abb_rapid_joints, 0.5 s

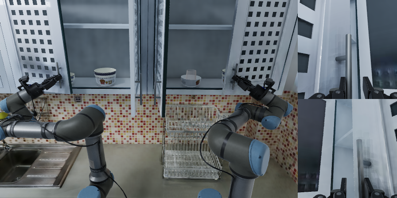R joints -133 -82 -98 -66 209 -63, 338 -485 750, 45 76 47, 86 -52 1, 28. L joints -13 -93 -93 -24 -55 18, 338 504 750, 37 -82 44, -91 -41 0, 28. Camera -774 10 1057, 93 -1 -37, -1 -100 0
T_ROB_R: MoveAbsJ [-132.7,-81.9,-98.3,-65.5,209.4,-63.5], vmax, fine, tool0;
T_ROB_R: g_MoveTo 28.0;
T_ROB_L: MoveAbsJ [-13.2,-93.2,-93.1,-24.1,-55.3,17.8], vmax, fine, tool0;
T_ROB_L: g_MoveTo 28.5;

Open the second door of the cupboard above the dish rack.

T_ROB_R: MoveAbsJ [-136.3,-84.6,-98.3,-52.0,212.8,-50.7], vmax, fine, tool0;
T_ROB_R: g_MoveTo 28.3;
T_ROB_L: MoveAbsJ [-10.9,-95.2,-91.2,-22.2,-60.9,14.2], vmax, fine, tool0;
T_ROB_L: g_MoveTo 28.1;
